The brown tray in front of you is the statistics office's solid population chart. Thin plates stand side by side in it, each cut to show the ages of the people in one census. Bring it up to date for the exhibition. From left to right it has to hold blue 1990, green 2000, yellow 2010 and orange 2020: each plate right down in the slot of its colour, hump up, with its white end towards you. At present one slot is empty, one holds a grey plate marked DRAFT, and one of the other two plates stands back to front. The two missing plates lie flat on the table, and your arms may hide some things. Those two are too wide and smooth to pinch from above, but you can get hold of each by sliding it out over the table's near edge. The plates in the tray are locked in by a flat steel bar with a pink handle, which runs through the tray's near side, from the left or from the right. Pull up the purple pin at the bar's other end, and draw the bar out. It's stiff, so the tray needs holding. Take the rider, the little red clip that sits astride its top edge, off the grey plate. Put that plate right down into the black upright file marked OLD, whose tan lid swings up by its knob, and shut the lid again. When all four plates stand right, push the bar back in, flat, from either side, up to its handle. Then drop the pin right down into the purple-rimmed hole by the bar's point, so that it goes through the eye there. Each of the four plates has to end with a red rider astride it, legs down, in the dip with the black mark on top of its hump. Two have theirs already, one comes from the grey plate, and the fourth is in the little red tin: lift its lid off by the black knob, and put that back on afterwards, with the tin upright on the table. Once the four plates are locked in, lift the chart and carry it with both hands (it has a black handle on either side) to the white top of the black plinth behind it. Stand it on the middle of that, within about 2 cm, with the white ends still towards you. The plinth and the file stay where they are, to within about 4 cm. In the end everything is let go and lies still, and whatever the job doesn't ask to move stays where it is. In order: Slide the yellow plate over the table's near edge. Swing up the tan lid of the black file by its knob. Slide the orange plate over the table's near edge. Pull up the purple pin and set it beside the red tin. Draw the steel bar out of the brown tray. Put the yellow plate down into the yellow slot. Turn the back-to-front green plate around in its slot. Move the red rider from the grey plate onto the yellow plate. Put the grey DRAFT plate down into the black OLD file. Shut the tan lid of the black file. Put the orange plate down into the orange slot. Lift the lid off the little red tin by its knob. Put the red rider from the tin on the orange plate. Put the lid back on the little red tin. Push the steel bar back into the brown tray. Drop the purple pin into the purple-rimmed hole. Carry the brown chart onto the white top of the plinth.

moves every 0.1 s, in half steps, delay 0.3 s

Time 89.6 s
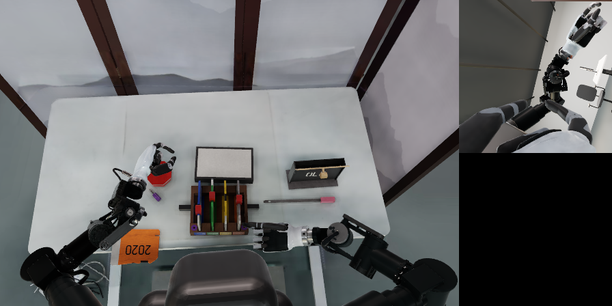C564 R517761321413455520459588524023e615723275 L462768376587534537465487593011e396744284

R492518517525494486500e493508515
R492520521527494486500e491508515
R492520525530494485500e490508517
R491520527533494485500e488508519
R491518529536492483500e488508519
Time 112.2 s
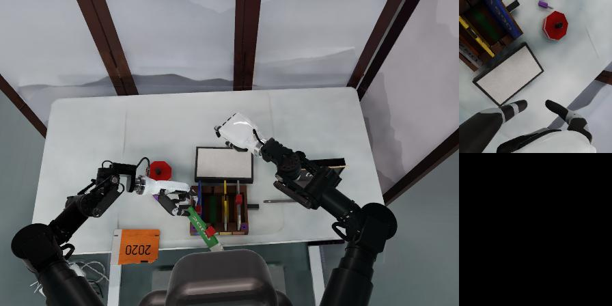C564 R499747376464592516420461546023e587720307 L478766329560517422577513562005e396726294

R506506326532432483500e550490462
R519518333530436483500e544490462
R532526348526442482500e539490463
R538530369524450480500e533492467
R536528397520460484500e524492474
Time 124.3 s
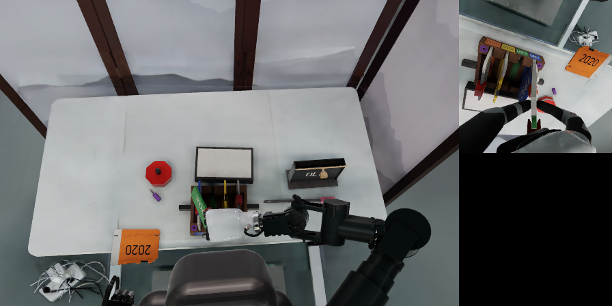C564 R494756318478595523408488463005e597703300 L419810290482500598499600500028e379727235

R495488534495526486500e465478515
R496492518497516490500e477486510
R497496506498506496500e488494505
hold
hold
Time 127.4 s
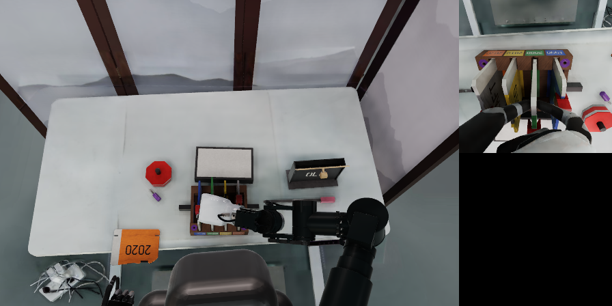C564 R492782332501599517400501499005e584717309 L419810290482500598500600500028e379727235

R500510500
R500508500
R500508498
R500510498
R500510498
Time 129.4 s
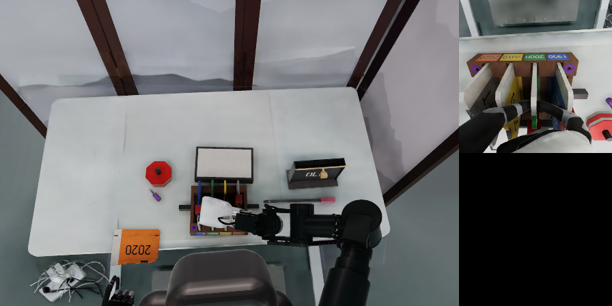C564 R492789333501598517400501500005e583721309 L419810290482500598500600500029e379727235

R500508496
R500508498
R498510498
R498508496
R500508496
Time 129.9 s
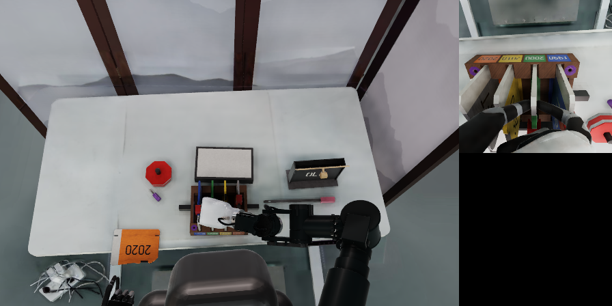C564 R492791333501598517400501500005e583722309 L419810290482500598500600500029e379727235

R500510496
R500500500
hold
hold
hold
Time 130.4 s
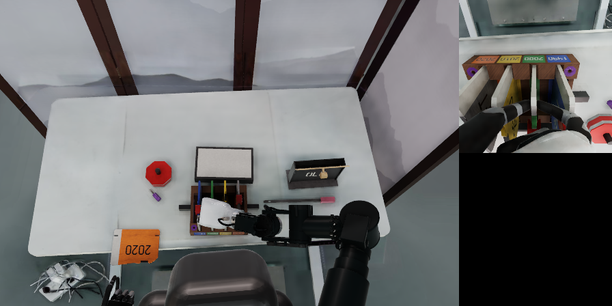C564 R492792333500598518400500499005e582723309 L419810290482500598500600500029e379727235

hold
R500502500502500500517
R500502500502500500517
R500500498500500500510
R498500498
hold
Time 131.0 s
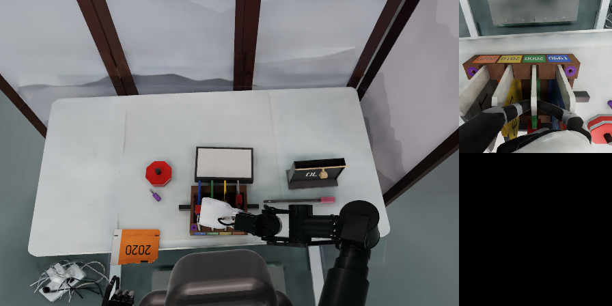C564 R492792333501598518400501500008e582723309 L419810290482500598500600500029e379727235

hold
hold
R508462503496500500516
R516424503490498497516
R535418529482496494510
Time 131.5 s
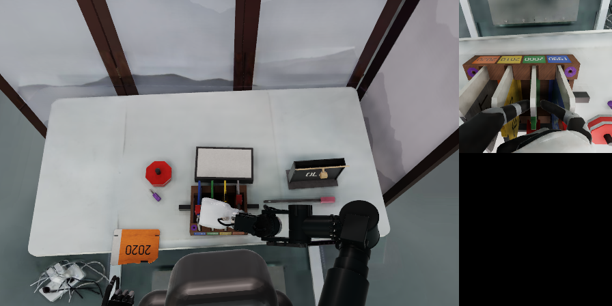C564 R492792333501598517400501499012e582722309 L419810290482500598500600500029e379727235

R550432551475496492500
R538460548487502493500
R514480525
R502496502
hold
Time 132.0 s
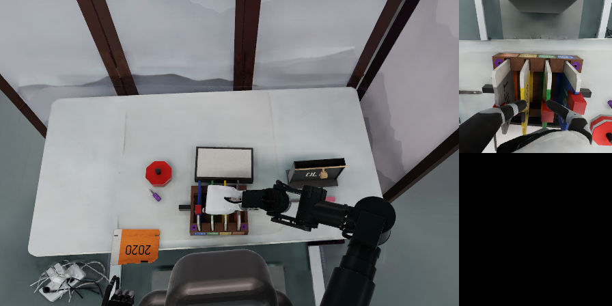C564 R498778336504600501400504496025e585712308 L419810290482500598500600500029e379727235

hold
R507500507498500502500e504504498
R522504524494500503500e513516493
R546510542489504505500e521528488
R566520548485506507500e528534484
R573526541488506505500e526534482
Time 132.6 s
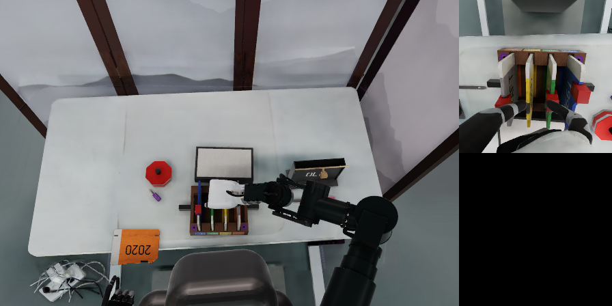C564 R500776339504600500400504495025e586711308 L419810290482500598500600500029e379727235

R558524525492506501500e519524486
R529514509494504499500e509512493
R508504503
hold
hold
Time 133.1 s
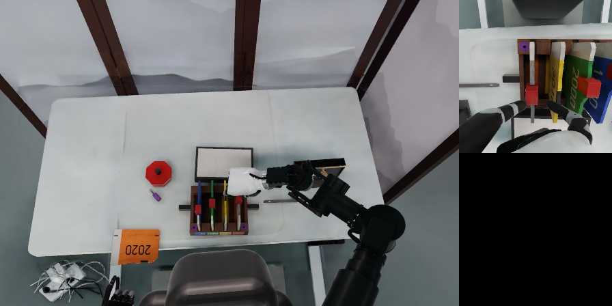C564 R512780347500600492400500498025e591717305 L419810290482500598500600500029e379727235

hold
R500510500
R500520500
R500524500
R500524500
R498522500
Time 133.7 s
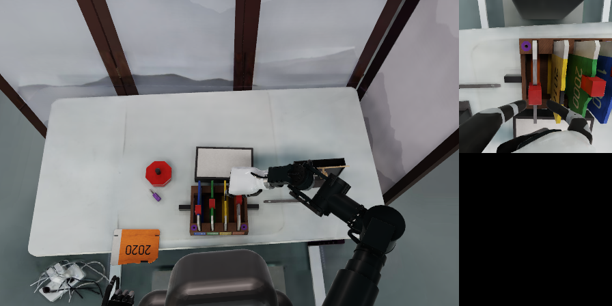C564 R513781348501600491400500498025e591718305 L419810290482500598500600500029e379727235

R498522500e493496505
R498514500e493490505
R497498506504500500494
R498496504502500500494
hold
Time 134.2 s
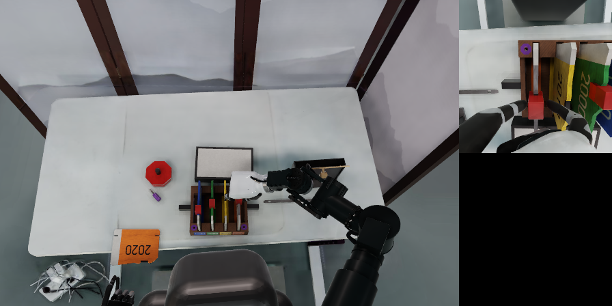C564 R513787347501599490400501498025e590720305 L419810290482500598500600500029e379727235

hold
hold
hold
R500500500500500500485
R500500500500500500485
R500500500500500500495
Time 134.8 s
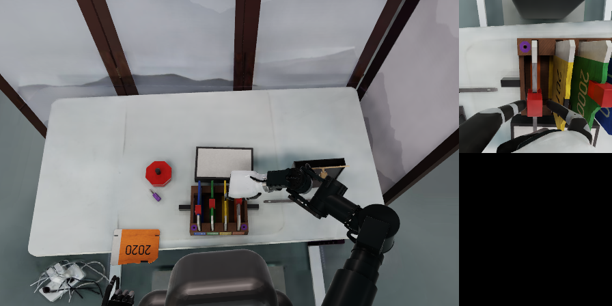C564 R513787347501600491400500498025e590719305 L419810290482500598500600500029e379727235

R500500500500500500495
R500500500500500500495
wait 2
R500484500
R500468500
R500458502
R502458502
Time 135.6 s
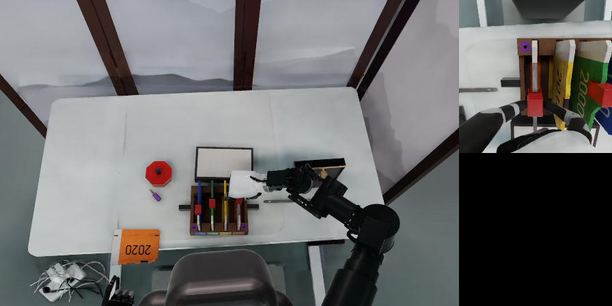C564 R513786347501600491400501498016e590718305 L419810290482500598500600500029e379727235

R502474502
R502488502
hold
hold
hold
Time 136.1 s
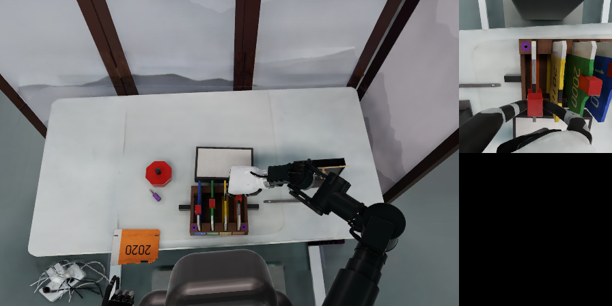C564 R513779348501600491400501498016e590715305 L419810290482500598500600500029e379727235

hold
R479496506500498502490e485502509
R440490515499494506490e451504526
R424488515499492508490e441502531
R451494506500494504490e462502519
R482500500
hold
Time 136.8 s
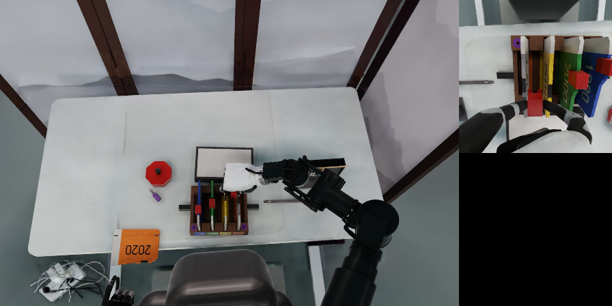C564 R507777350498600490400498497016e587715307 L419810290482500598500600500029e379727235

hold
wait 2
R500510500
R500520500
R500526500
R500528500502500500490
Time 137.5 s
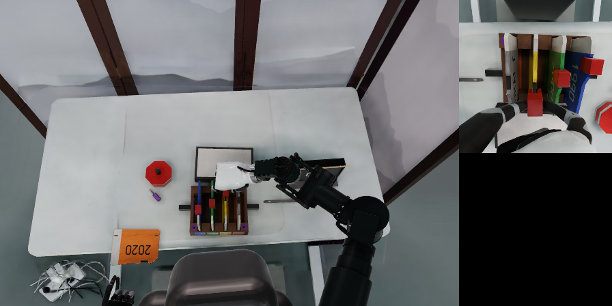C564 R503777350498599490400497495016e583715309 L419810290482500598500600500029e379727235

R500518500
R500516498
R498518498e494494503
R500514498e494492503
R498504504
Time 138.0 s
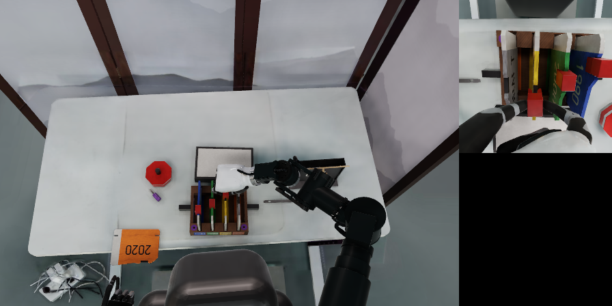C564 R503782350498600491400497495016e582717309 L419810290482500598500600500029e379727235

R498510504
R500514500
R500512498
R500510500
R500508500
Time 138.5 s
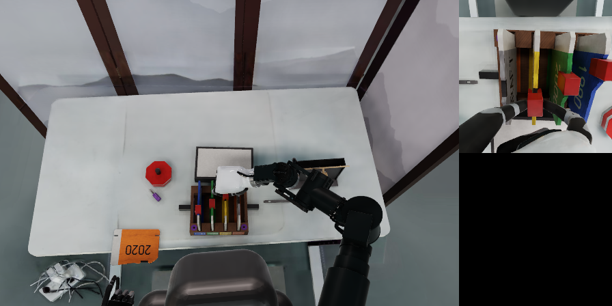C564 R503785350497600492400497495016e581717310 L419810290482500598500600500029e379727235

R500504498e496494502
R500502500500500500515e496492502
R498498502500500500515
R500500500500500500511
R500502498
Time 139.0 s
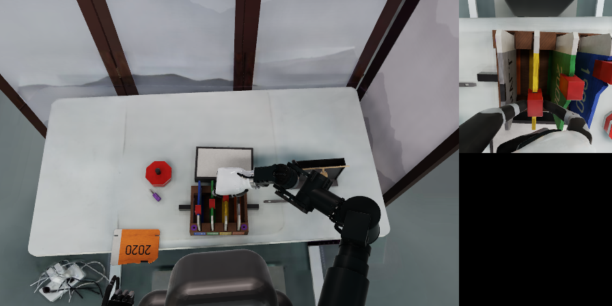C564 R503787350497600491400497495016e581718310 L419810290482500598500600500029e379727235

hold
hold
R502476504
R501452506
R501462506
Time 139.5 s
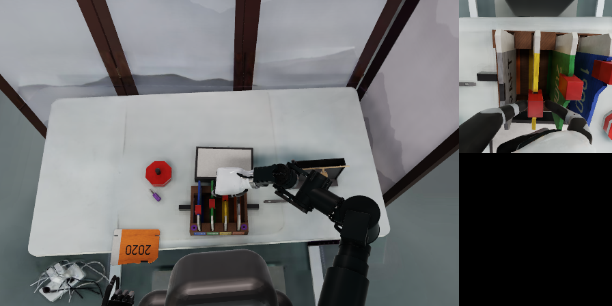C564 R503787350498600491400497495021e581717310 L419810290482500598500600500029e379727235

R502486502
hold
hold
R509498491496502500500e508498497
R525496466490502497500e527492488
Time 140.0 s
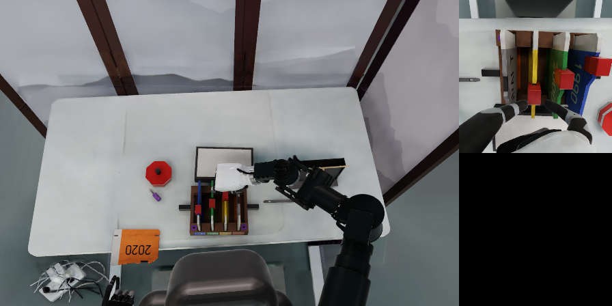C564 R502781350497600491400497495021e582714310 L419810290482500598500600500029e379727235

R542494440484504497500e548486476
R551492422480506496500e559484467
R551490424480504494500e557486465
R537492447488504497500e541492474
R518498478e519496488
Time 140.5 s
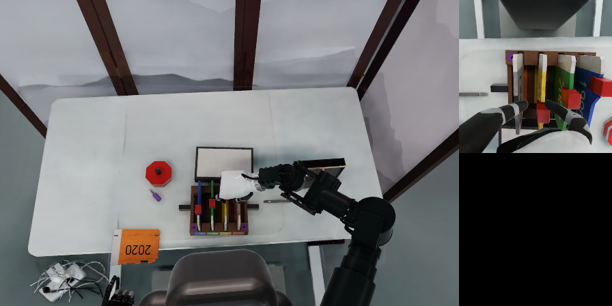C564 R507780341499599483400498496021e587712307 L419810290482500598500600500029e379727235

R507502495
hold
hold
hold
R502512500498500500496
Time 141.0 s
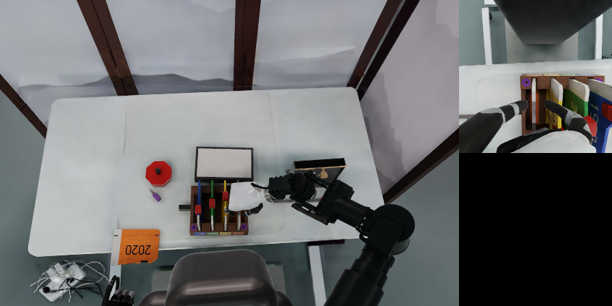C564 R513779332500597476400500498021e594711303 L419810290482500598500600500029e379727235

R502522500
R500526498
R498526496
R498528498
R498528498
R498528498
R498528500
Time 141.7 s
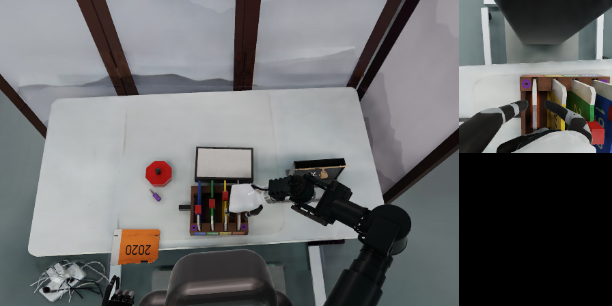C564 R513783332500597476400500498021e593713303 L419810290482500598500600500029e379727235

R498528500
R498528498e489504507
R500518498500500500492e491498505
R496500502502498500492
R498498502
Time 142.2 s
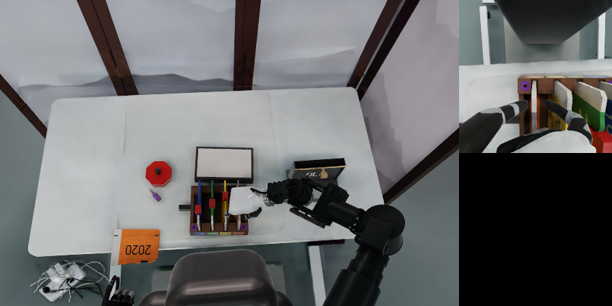C564 R513790332500597475400500498021e592716304 L419810290482500598500600500029e379727235

R498500500
hold
hold
R500500500500500500489
R500500500500500500489
hold
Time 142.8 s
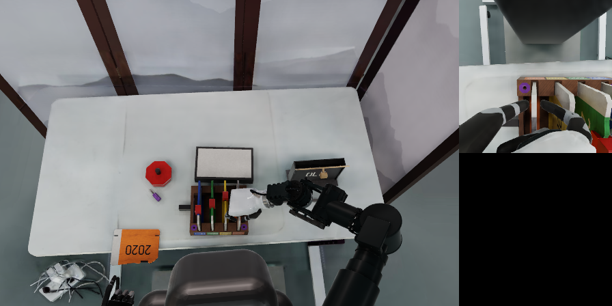C564 R513791332500597476400500498014e591716305 L419810290482500598500600500029e379727235

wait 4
R500488500
R500474500
R500466502
R500466502
R500466502
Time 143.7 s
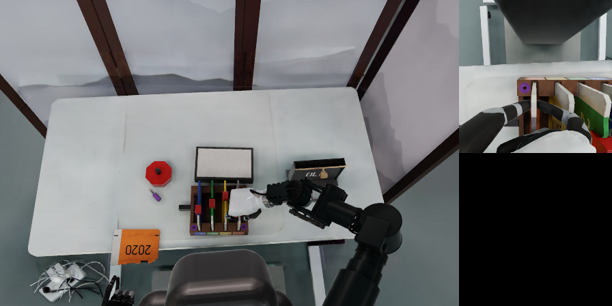C564 R513790332501597475400500498005e591715305 L419810290482500598500600500029e379727235

R502466502
R502456502
R502446500
R500464502
R502486502
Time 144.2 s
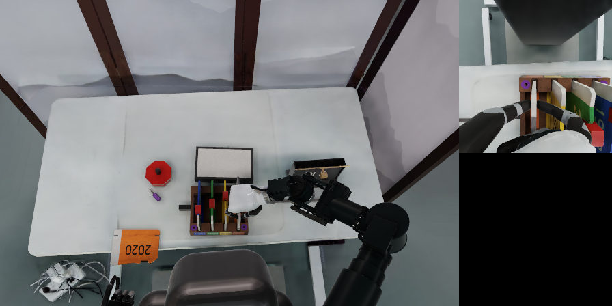C564 R513782332501597475400500498005e593711304 L419810290482500598500600500029e379727235

hold
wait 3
R501498506500504500500e500498500
R502492522502512502500e502494498
R504482545504524502500e504490496
R510474567506536505500e507484493
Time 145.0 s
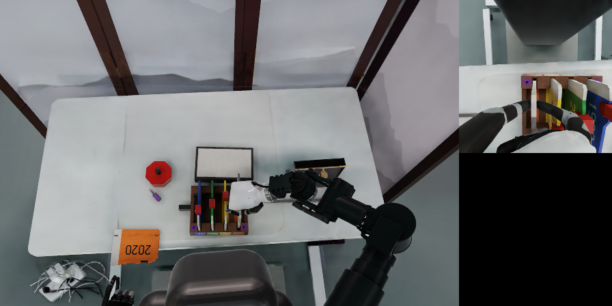C564 R513776332500597475400500498005e594707303 L419810290482500598500600500029e379727235

R520466584508548505500e509478491
R533460597508556505500e511476489
R547456601508560505500e511474487
R565454602506566503500e511472485
R581452598504568502500e514472483
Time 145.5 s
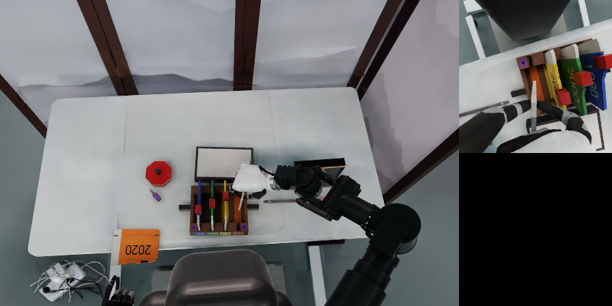C564 R515771347490597480404496528005e595704302 L419810290482500598500600500029e379727235

R594452589502568500500e514472481
R604458574500568500500e512474481
R605460558500566500500e512474481
R605466542498562500500e512476481
R598470527494554499500e512480481
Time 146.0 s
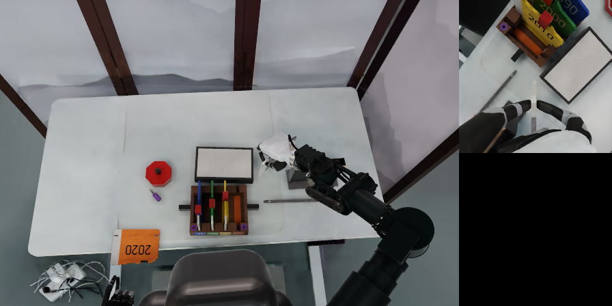C564 R534761370479597491437494577005e598697298 L419810290482500598500600500029e379727235

R587474514494546499500e510484483
R572480505494538499500e509486485
R552486501496528500500e507490489
R532492501498516500500e503494494
R514496501500508500500e502498496
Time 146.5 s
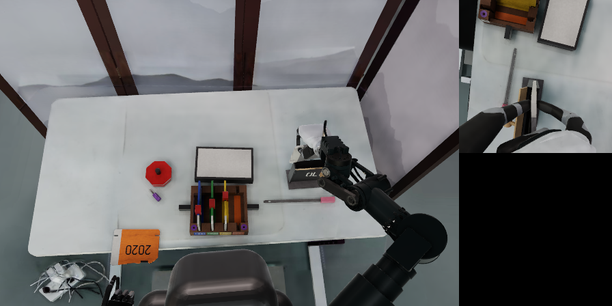C564 R558754377476597496481499598005e600693294 L419810290482500598500600500029e379727235

R506496503
hold
hold
hold
R502504500
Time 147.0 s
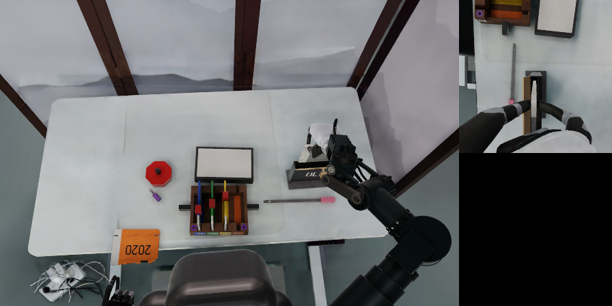C564 R563753377476597498491500600005e601691292 L419810290482500598500600500030e379727235

R502508500
R502510500
R500510500
R498510500e492486501
R498512500e490484503
R490498503
R492502501
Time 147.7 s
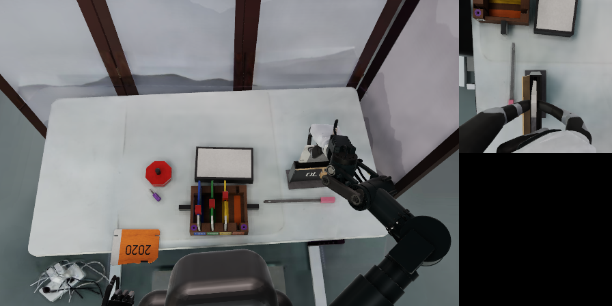C564 R564755377476597497492501600005e601692293 L419810290482500598500600500030e379727235

R496508500
R496510500
R498512500e490488503
R498512500e489486505
R490500503
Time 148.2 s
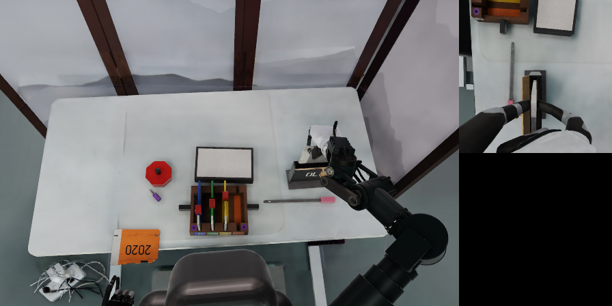C564 R564756377475597498492500600005e600690293 L419810290482500598500600500030e379727235

R492504501
R496508500
R498512500
R498512500
R498512500e489490505
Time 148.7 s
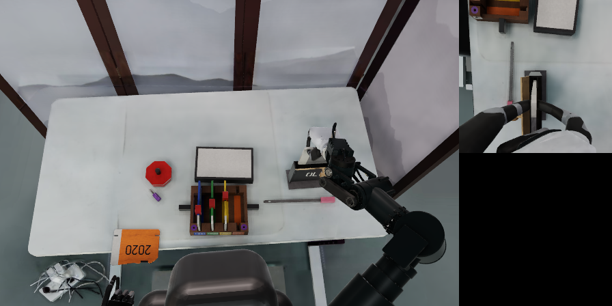C564 R564758377475597498492500600005e599689294 L419810290482500598500600500030e379727235

R498510500e488488505
R489500505
R492504503
R496508500
R500510500
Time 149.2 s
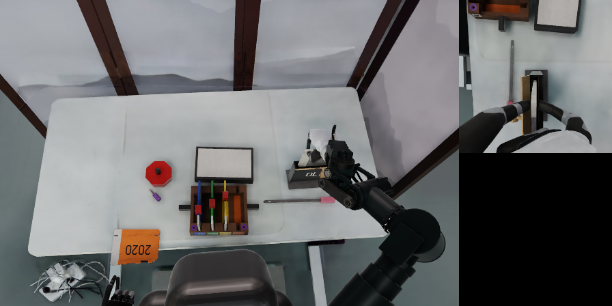C564 R564760377476597498492500600005e597688294 L419810290482500598500600500030e379727235

R498512500
R498512500
R498512500e489492505
R498510500e488490505
R492502503
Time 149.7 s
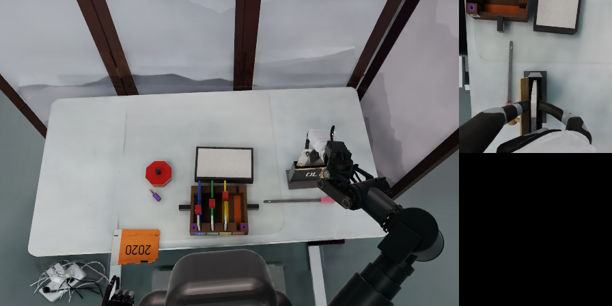C564 R564762377475597498492500600005e597688295 L419810290482500598500600500030e379727235

R494504501
R498508500
R498512500
R498510500
R498510500
